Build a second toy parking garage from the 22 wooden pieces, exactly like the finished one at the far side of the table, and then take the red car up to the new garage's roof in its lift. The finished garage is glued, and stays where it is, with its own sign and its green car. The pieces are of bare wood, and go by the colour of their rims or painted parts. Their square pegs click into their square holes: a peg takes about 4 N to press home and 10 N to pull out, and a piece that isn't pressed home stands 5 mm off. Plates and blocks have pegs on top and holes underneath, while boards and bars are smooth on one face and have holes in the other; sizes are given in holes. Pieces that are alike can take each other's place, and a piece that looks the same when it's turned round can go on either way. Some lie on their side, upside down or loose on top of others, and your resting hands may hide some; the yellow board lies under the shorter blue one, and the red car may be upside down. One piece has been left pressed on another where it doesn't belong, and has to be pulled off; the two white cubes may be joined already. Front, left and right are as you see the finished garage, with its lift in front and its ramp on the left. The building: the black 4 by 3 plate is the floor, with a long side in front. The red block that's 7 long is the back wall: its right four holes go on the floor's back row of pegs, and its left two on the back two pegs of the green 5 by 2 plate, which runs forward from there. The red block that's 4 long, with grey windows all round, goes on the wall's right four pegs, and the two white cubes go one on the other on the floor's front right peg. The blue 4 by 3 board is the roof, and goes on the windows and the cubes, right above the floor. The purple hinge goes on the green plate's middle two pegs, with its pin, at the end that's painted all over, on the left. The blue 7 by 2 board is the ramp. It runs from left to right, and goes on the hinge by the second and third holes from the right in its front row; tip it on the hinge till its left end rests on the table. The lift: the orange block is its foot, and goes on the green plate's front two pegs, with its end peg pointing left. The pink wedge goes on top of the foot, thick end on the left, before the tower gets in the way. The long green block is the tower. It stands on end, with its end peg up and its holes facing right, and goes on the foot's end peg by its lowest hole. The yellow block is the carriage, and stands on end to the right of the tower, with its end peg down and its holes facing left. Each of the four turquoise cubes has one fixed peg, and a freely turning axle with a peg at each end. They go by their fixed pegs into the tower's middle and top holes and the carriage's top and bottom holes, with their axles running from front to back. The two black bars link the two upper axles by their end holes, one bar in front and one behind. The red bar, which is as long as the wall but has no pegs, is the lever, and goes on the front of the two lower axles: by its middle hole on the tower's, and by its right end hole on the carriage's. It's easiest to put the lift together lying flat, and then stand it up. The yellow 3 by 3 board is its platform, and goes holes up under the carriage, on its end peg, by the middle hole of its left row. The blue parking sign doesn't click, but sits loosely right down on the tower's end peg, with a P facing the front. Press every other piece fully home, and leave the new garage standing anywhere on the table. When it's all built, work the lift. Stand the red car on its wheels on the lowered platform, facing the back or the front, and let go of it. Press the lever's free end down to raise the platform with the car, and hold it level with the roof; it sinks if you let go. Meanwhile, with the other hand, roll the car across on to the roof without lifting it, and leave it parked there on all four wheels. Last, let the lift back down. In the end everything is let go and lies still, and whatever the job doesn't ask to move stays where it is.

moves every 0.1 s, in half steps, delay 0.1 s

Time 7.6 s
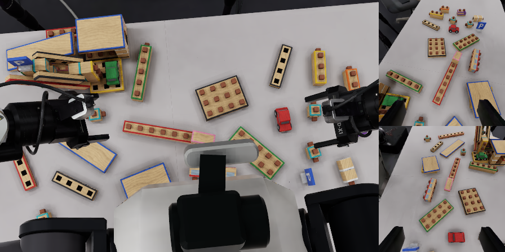C581 R565734289425565487485502599089e622693234 L451742293576562519529495404084e388682221

L534586578480454522490
L525550549491474511493
L525552551493472511500
L514542538491476509500
L527552549493470511494
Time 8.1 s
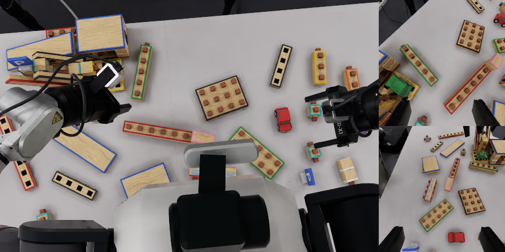C581 R565734289425565487485502599089e622693234 L457762311553579532564488424071e395693238

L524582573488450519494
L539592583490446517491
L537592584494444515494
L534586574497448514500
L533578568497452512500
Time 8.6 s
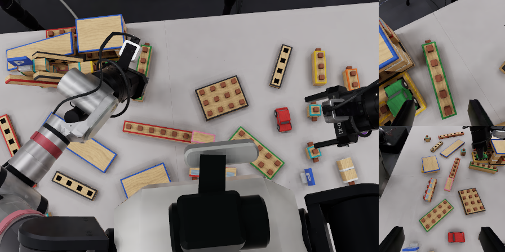C581 R565734289425565487485502599089e622693234 L463781328525587543591494458061e414710248

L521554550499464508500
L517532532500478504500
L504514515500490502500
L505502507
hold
